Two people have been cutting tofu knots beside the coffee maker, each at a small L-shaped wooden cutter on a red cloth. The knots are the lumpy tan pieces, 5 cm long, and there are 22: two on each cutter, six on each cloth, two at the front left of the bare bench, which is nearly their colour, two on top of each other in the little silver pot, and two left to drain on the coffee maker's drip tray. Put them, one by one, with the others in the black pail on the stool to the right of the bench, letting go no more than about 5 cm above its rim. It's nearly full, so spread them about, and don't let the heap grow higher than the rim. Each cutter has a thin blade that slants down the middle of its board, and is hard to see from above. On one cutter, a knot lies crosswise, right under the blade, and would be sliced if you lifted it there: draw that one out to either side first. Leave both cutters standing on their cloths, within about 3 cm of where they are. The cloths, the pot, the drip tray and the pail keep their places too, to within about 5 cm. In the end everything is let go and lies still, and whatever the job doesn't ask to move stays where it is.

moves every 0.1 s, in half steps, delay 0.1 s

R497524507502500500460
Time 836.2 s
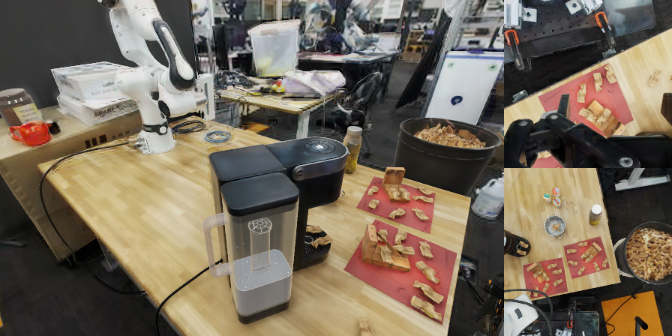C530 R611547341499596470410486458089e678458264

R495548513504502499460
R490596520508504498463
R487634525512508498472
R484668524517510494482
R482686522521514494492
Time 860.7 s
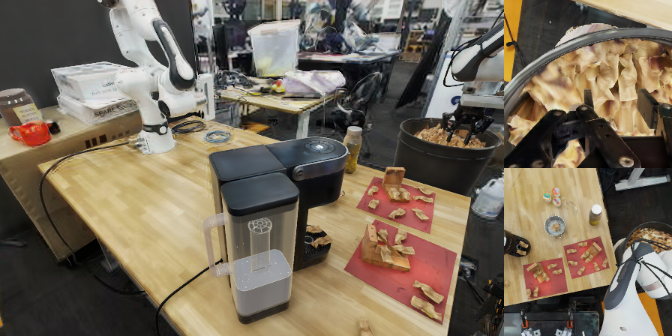C530 R683599458500600500408499540049e661481352

R499498494
R499498494
R499498494
R499498494
R499498494
R499498494
R499498494
R499498494
R499498494
R499498494
R499498496
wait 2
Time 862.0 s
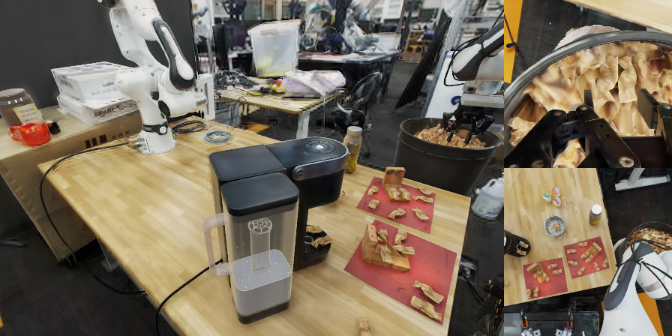C530 R683598457499600500408499540049e661481352

hold
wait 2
R491482494500498500492
R483462485500496500492
R465434468500492500494
R449412451500488498500
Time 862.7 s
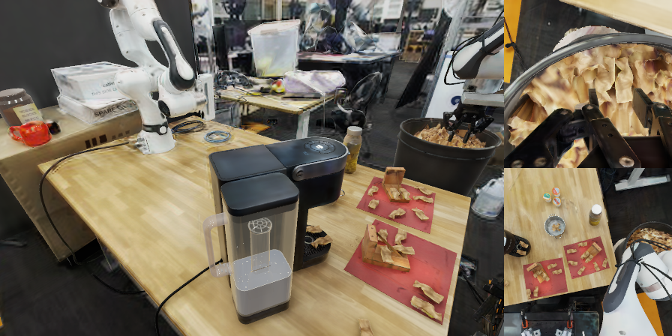C530 R680594456498600501408498539040e660476347

R426416417499484496500
R410426388499480496500
R400458359497474495500
R397482343499470494500
R400504341503468493500
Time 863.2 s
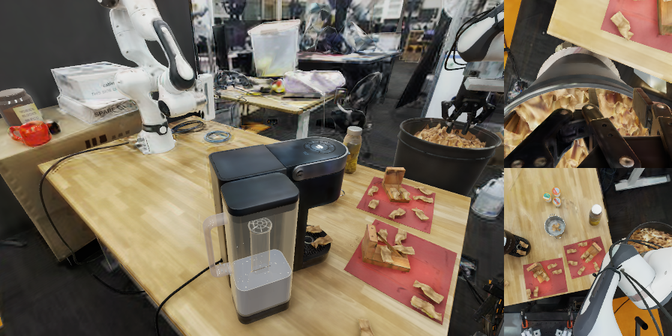C530 R662584437497600498403498526040e657465332

R405516342505464495500
R407524343505462495500
R410526347507460496500
R411528353507460496500
R409528355507458496500
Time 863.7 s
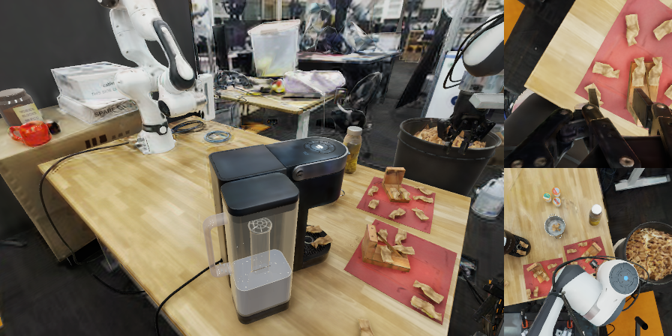C530 R644590411498600496400498505040e655456316

R408530359508458498500
R407532364510458498500
R408534368510458498500
R406536370510458498500
R405538374508460500500
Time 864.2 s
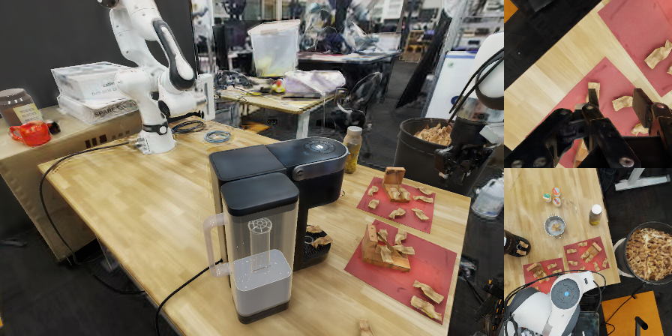C530 R625598382500600496402499479040e653453304

R404540377508460500500
R402544379509464502500
R396548380509468502500
R395558383507474505500
R391566385505478505500
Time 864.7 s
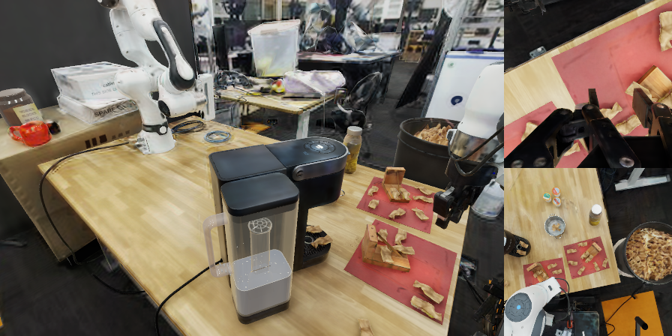C530 R607609353501600499412501452040e648453301

R401580406503484504500
R413592424501490504500
R432588455501494504500
R448584476
R461560498
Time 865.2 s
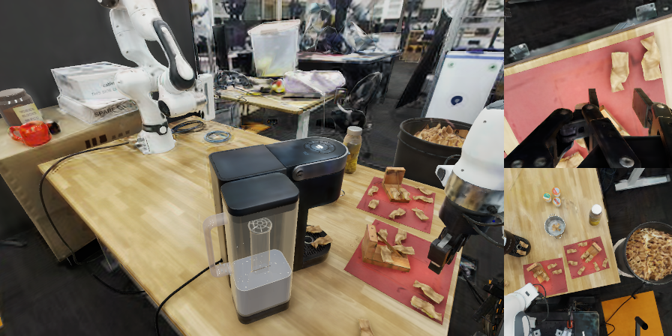C530 R598620339501600500417501445040e640456306

R466540513
R468522521
R468512523
R470508522
R471508520
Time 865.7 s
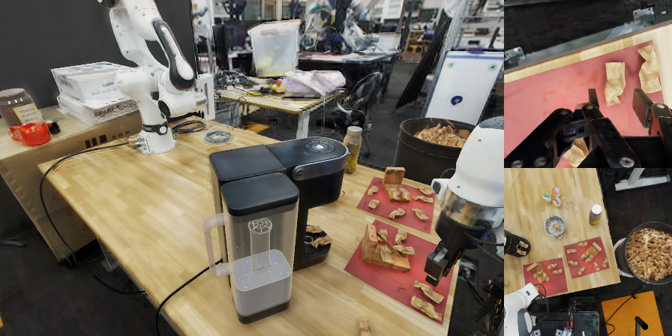C530 R597624338500600499416500445040e635459312

R477508515
R484508509
R493508504
R498504502
hold
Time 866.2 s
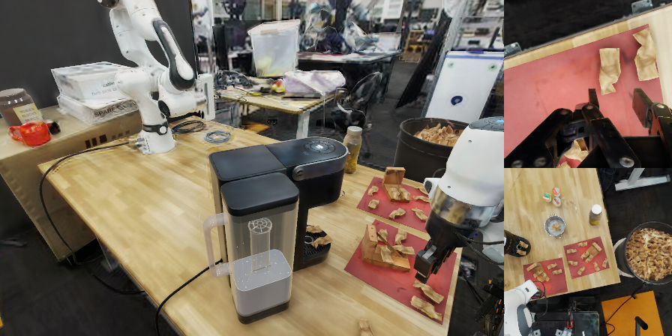C530 R594625340500600500416500446040e633460314

hold
R502496500
R502494500
R502494500
R502496500
R502496500
R502496500
R502496500
R502496500
R502496500
R502496500
R502496500
R504496497
R504498497
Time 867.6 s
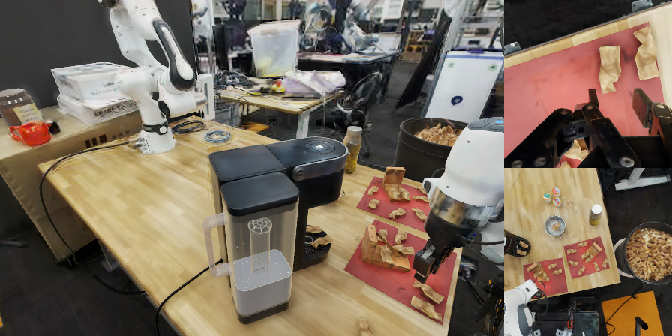C530 R594625341499600500416499446040e633460314

R505498497
R504500497
hold
hold
hold
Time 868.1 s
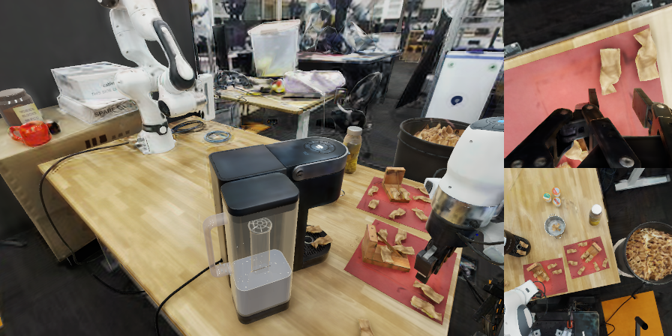C530 R594625340499600500416500446040e632460314

hold
R502524498
R505550497
R504564497
R501576496
R497564496
R492548502
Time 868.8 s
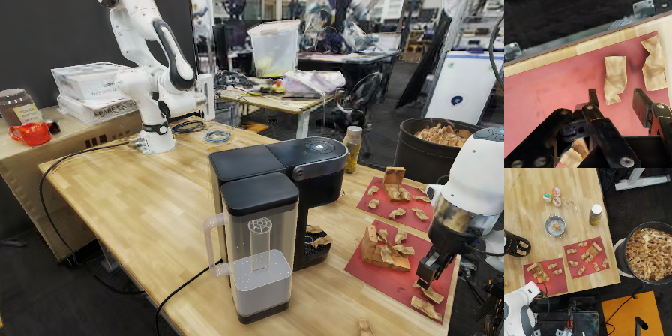C530 R596631339499600500416499445040e628463317

R489534508
R488524511
R490518510
R489518508
R493516506
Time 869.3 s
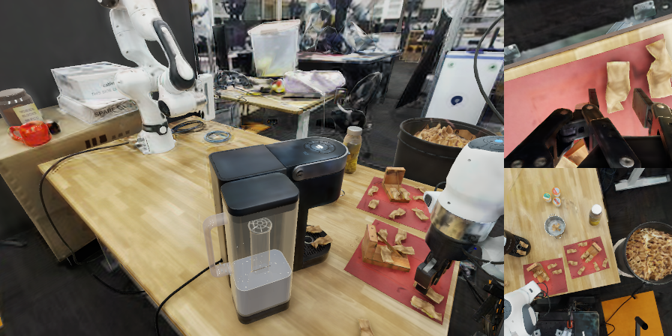C530 R595633339499600500416499446040e624466319

R495514503
R498510500500500498460
R500504500500500498460
R500500500500500500463
R500496500500500500472
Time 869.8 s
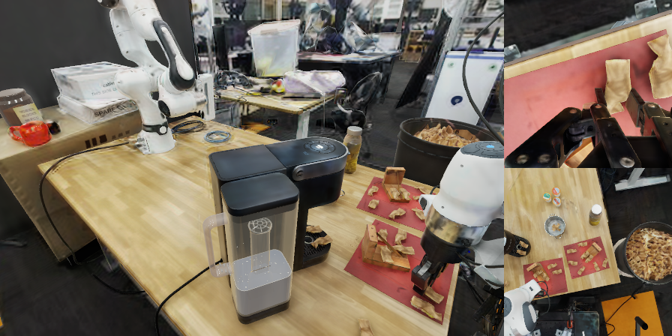C530 R595636340500600500416500446018e621468320

R502494500500500500482
R502494500500500500485
R502494500500500500485
R502494500500500500485
R502494500
R502494500
R502494500
R502494500
R502470500
R504446499
R513412512500504500490
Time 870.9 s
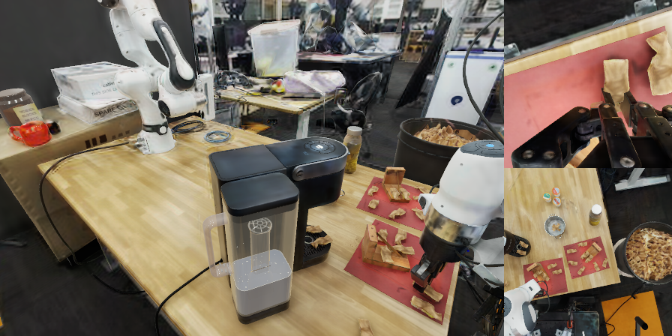C530 R594634340499600500416500446015e625465318

R523382522500508500490
R547370562500512500490
R570366594502514500490
R588380623502518500490
R592396632502520500490
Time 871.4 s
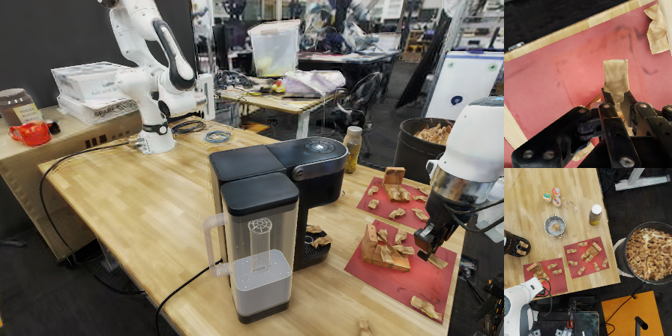C530 R600614354499600501411499455015e642456308

R589414639500522502490
R583426646501526504490
R580438655499528504490
R577444658497530505490
R576450662497530505490
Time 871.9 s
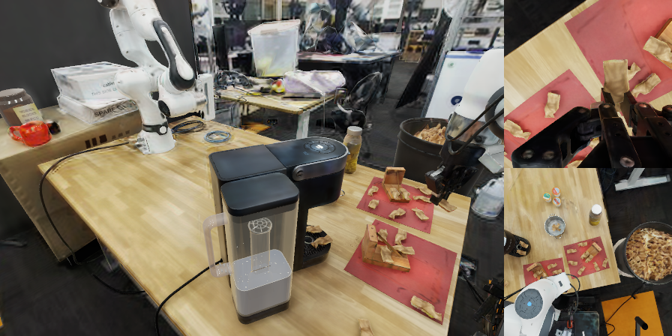C530 R618598381498600505404500474015e652453302

R574458665495532507490
R573468669495532507490
R573476671493534507490
R572482675493534507490
R569486680493534507490
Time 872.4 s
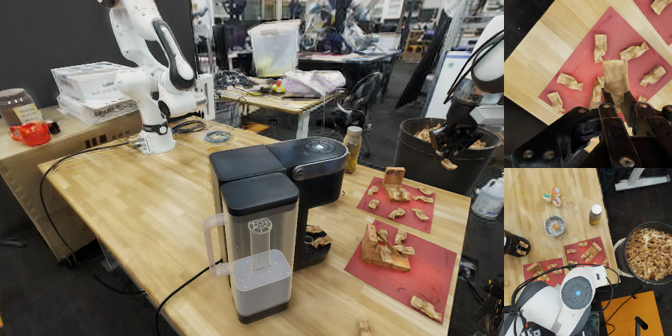C530 R635586410496600508400497497015e655455310

R568492682493534507490
R566496687494534509490
R567502688494534509490
R565508691494534509490
R564518695494532509490
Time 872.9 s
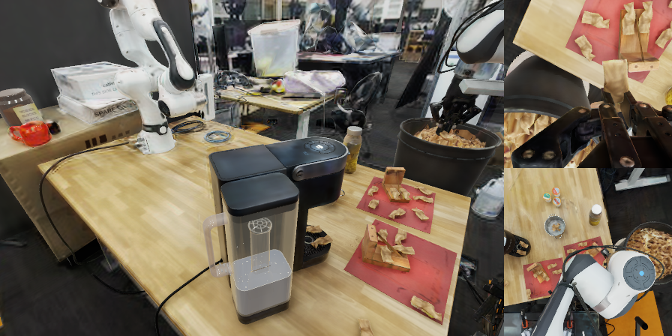C530 R651579440495599510402493519015e655462327

R561528698494530509490
R554554697494526509490
R548576696494524509490
R531608673493520507490
R516630652495516507490
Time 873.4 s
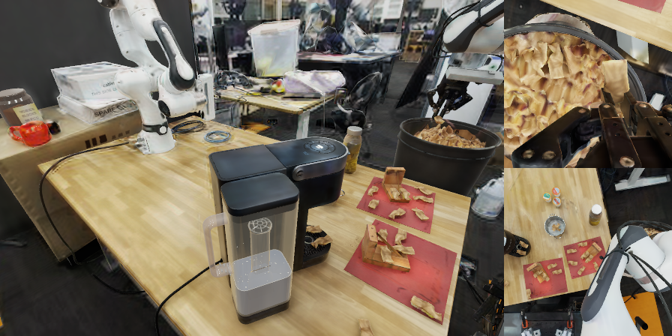C530 R666582473494599511408490537015e657480350

R501626618495512507490
R492614589495508507490
R488580560497504507533
R485552538497502507533
R484532522498500509533
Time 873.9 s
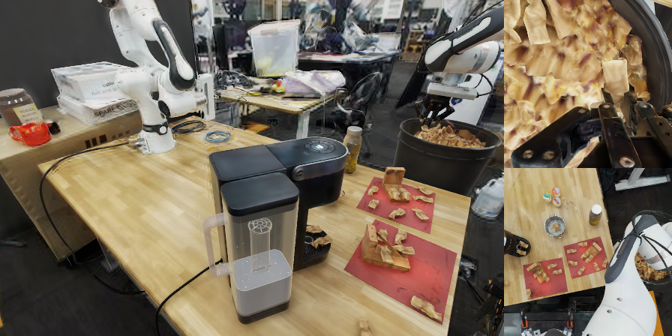C530 R667595485495599511409491541024e659496362

R484524511496500509524
R483526507496500509515
R485532505495500507506
R487534505497500507500
R491528504
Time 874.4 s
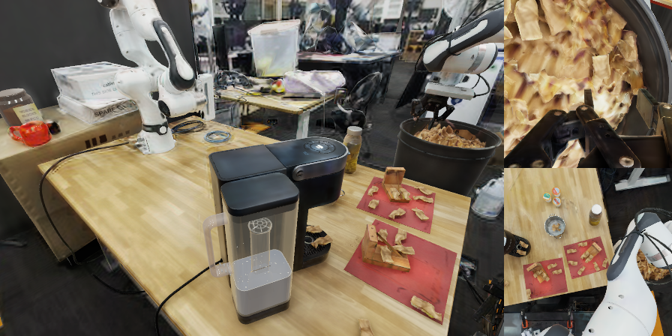C530 R666596486492599509410489542048e659500364

R495514503
R496500503
R498492502
R500490498
R499492496
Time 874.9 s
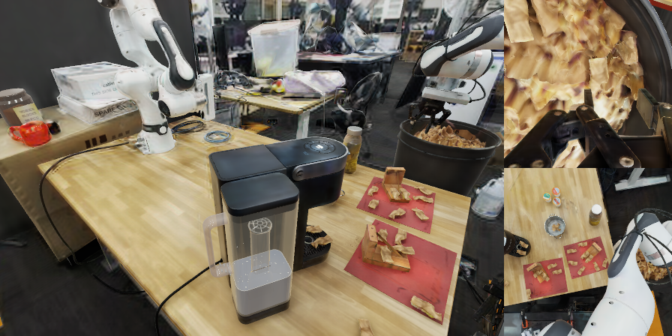C530 R665598487491599509410488542048e659503365

R499496494
R498498492
R498498492
R501498494
R501498494
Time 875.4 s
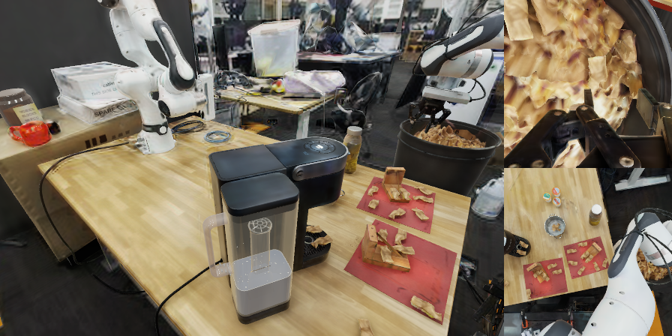C530 R665598487491599509410488542048e660503365

R501498494
R501498494
R501498494
R499498494
R499498494
R499500496
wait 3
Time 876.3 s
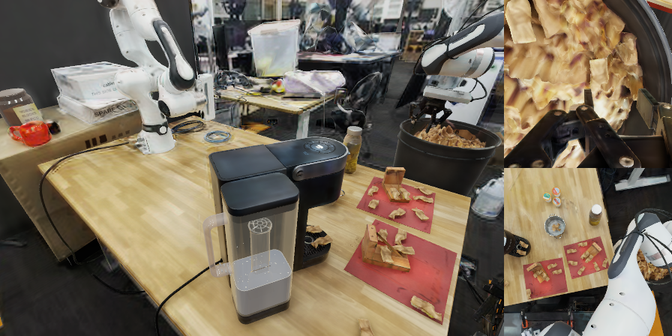C530 R665598486491599509410488542048e659502364

hold
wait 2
R495482487502498498500
R490464471502496498500
R470442435502490498500
R456426403501486496500
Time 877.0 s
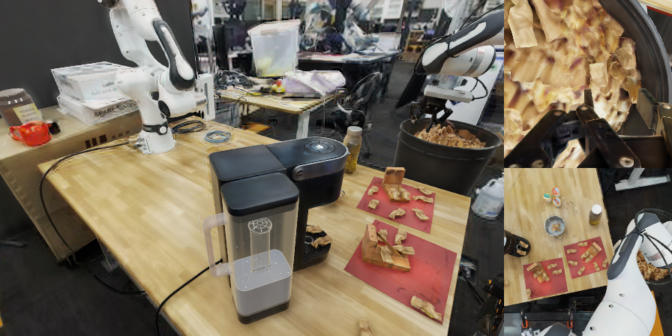C530 R664595484490599508409488540048e658496361

R436432366501480494500
R422442338503476493500
R418464317502472491500
R419484304502468489500
R426506295502464487500
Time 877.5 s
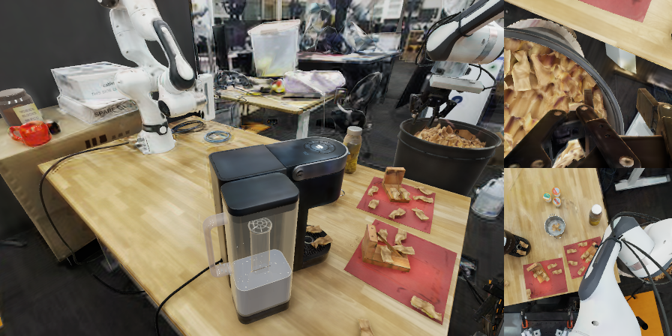C530 R648585461490599507404488526048e654475346

R431516302503462487500
R435520311504458489500
R437522321506458491500
R439524329506456491500
R440524335508454490500
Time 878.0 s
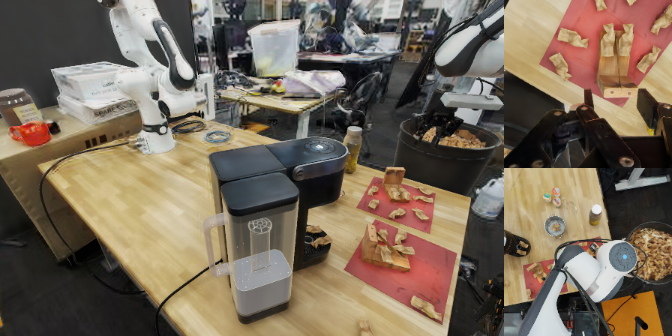C530 R633591424493600502400493501048e651461326

R439526341509454492500
R438526345509454492500
R437526350509454494500
R435526352509454494500
R432524355509454496500
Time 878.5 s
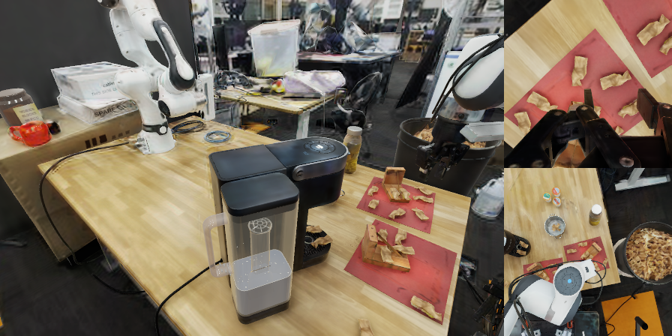C530 R620600391496600499404496472048e650455311

R428522357507454496500
R425520360508456498500
R421520363508458498500
R418520366508460500500
R413522365508464500500
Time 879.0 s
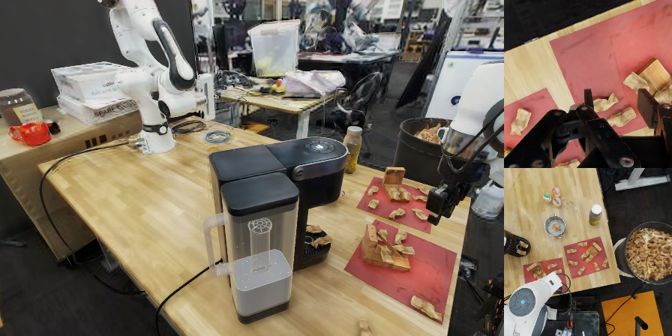C530 R608608359500600498416499445048e649453301

R407530366507472503500
R401536365505476503500
R408552386505482503500
R414570407503488505500
R429576443501494506500
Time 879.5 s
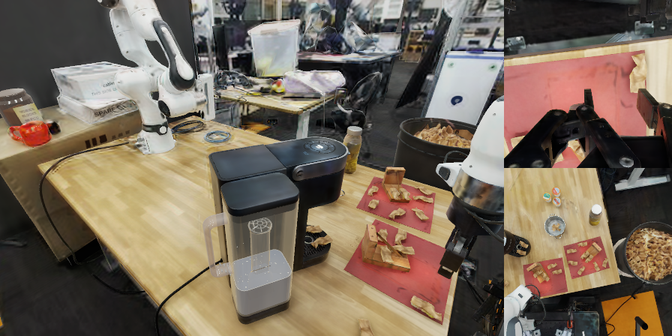C530 R597615332502600501429503430048e643454299

R440578467497498507500
R452558493497502505500
R453538511
R453522522501504504500
R454510526501504506500
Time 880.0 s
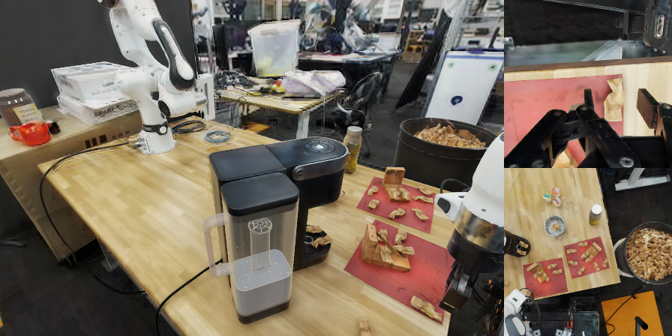C530 R595624325502600499431501428048e634458308

R456506525503504505500
R458506525503504505500
R464506522503504504500
R474506513
R485506505
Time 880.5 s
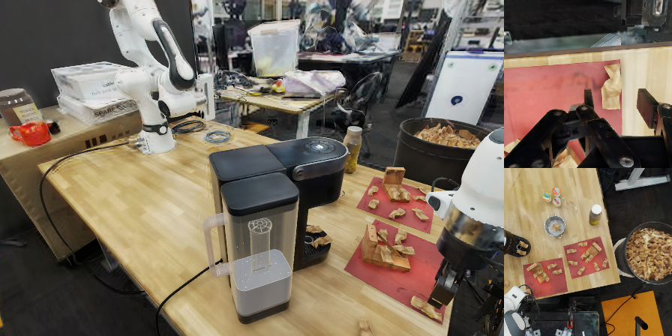C530 R590625328500600500430500429048e632459309

R494504501
hold
R504498497
R504496499
R504494499
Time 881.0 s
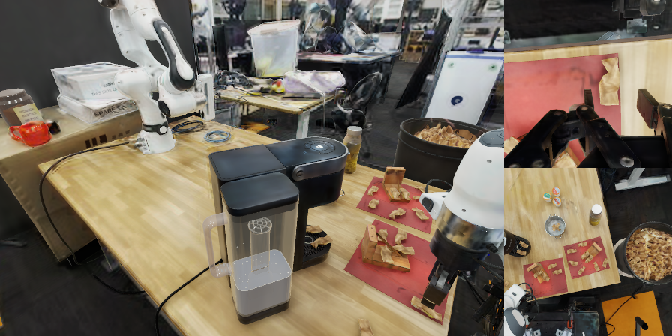C530 R589626328500600500430500429048e630460311

R504494499
R504494499
R504494499
R504494499
R504494499
R504494499
R504494499
R504496499
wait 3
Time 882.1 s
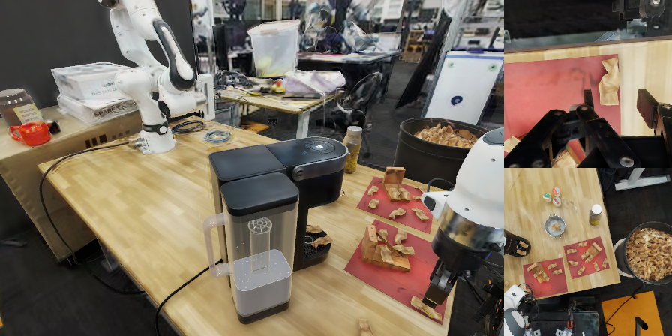C530 R590625328500600501430500429048e631459310

hold
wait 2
R498526502
R496552503498498500500
R496566501
R493578497
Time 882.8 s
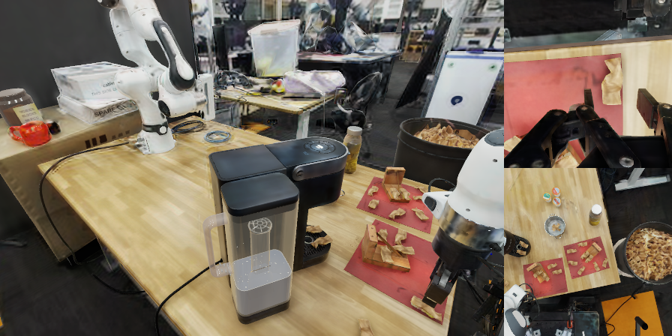C530 R591627329499600501430500428048e628461311

R491566498
R488550502
R487534505
R487524507
R489518506
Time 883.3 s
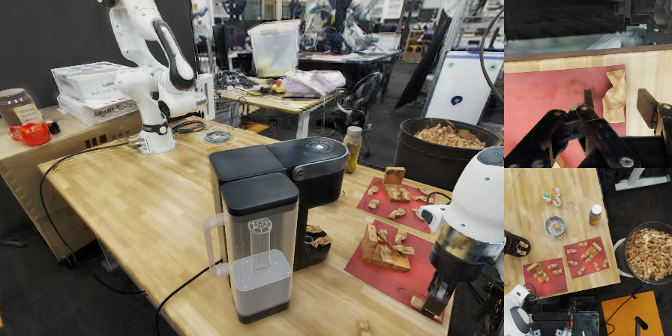C530 R591633328499600499430499428048e621465314

R491518506
R493516504500500498460
R494514501500500498460
R496510501500500498460
R498504500500500500465
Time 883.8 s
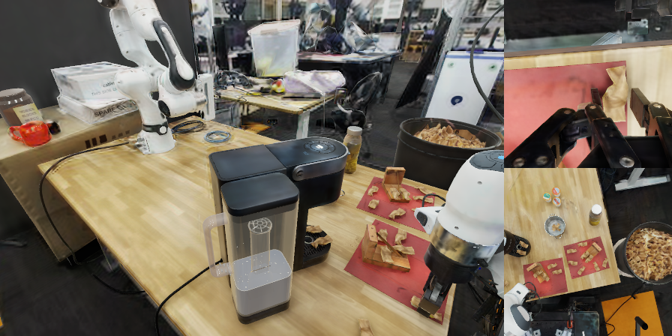C530 R589635328500600500430500428026e619467315

R500500500500500500474
R502496500500500500484
R502496500500500500484
R502496500500500500484
R502496500
R502496500
R502496500
R502496500
R502470502
R505446503
R519412525500506500490
R540386547502512500490
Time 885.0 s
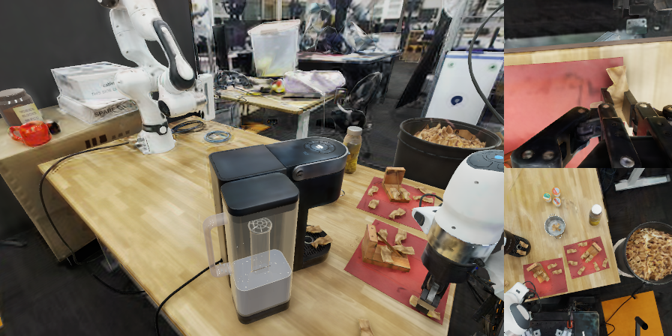C530 R588633328499600499430498429016e623465313

R570366586502518498490
R597360617504520497490
R619364633503524495490e623438340
R624366638503526495490e600456347
R622376639502530498490
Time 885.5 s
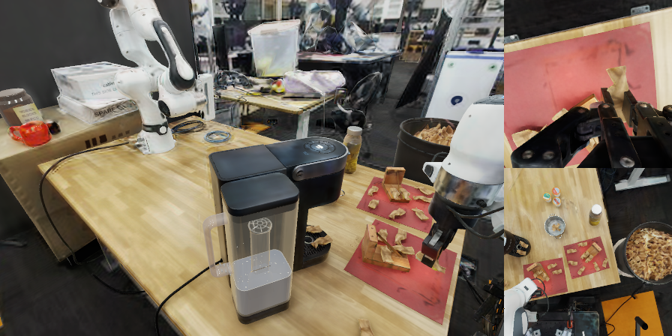C530 R602610352499600500417499444016e644454302

R611390635502532498490
R603406634500536500490
R596418640496536501490
R597430646496538501490
R596438650494540499490
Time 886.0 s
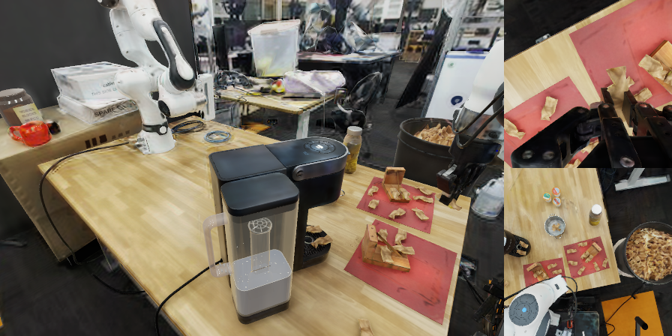C530 R620594376500600503406501465016e653452293

R595448654494542499490
R591458657492544500490
R588470662492544502490
R589478666490546502490
R587486668490546502490
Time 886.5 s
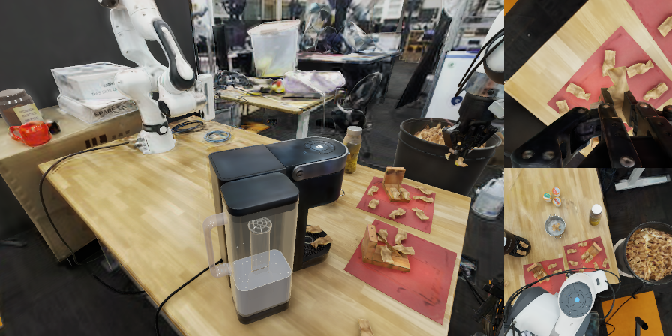C530 R639583404500600504400500492016e655453304

R588490672490544502490
R586498674492542502490
R585502677492540502490
R585514679492538502490
R584522681490536502490
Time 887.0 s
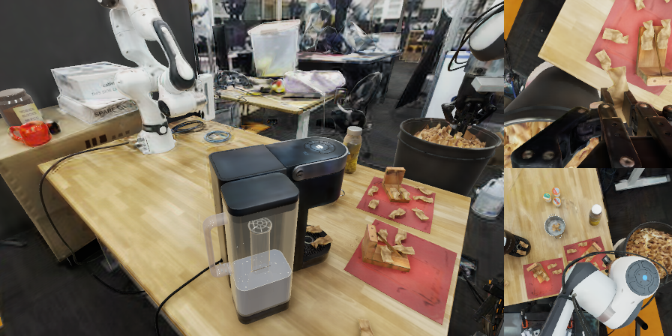C530 R660578436501600504403500522016e659462326

R574546673490530502490
R564566663493526504490
R539594631493520504490
R519614602493518504490
R502610571493512506490
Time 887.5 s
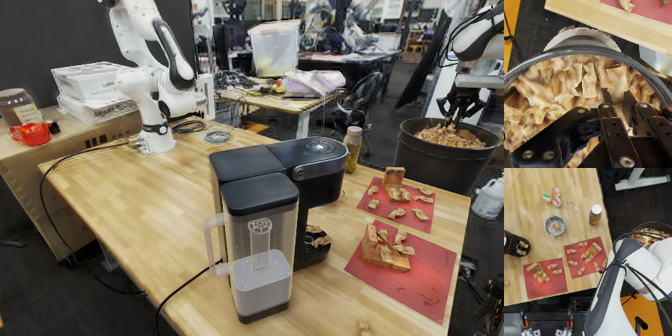C530 R672587459502600503407501537016e662474345

R494594552495508505490
R491560535497506505532e493556546
R491532524499504504532e491536528
R487514519499502504532
R482508514499500506523
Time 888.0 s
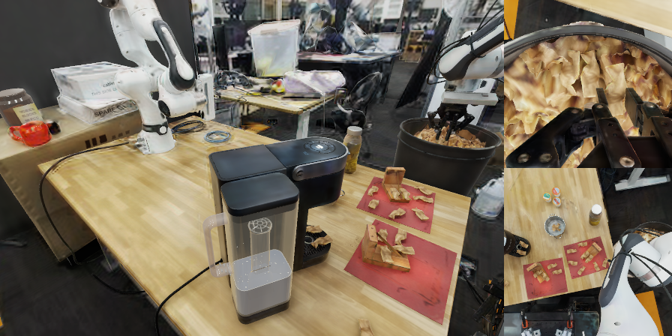C530 R673597464503600501408502540034e663484354

R481510508497500507514
R480514504497500507505
R486514501497500507500
R490512500
R496506499
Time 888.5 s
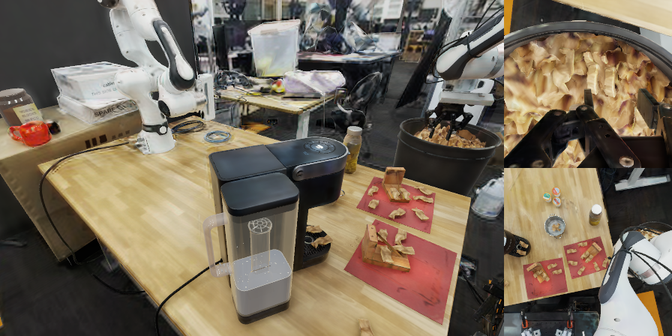C530 R671598465500600501409500541049e662485355

hold
R502496500
R502496498
R502496498
hold
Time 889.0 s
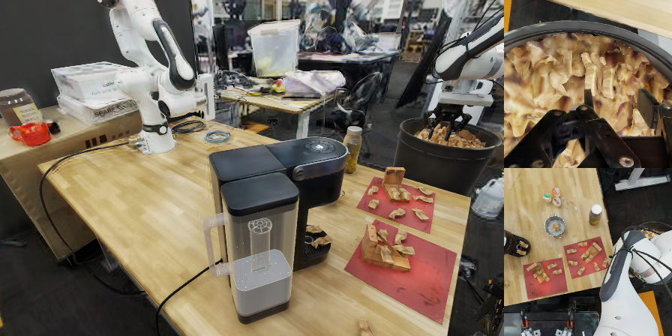C530 R671599465500600500408500540049e662485355

hold
hold
hold
hold
hold
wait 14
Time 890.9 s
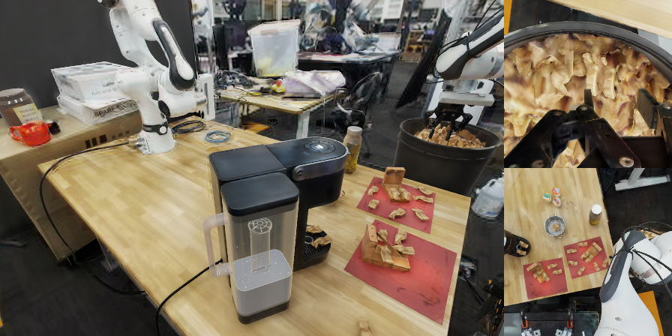C530 R671598465499600500408500540049e662485355

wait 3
R496480493500496500500
R493460485500492500500
R489432467500484500500
R486410450500480498500
R469410417500470498500
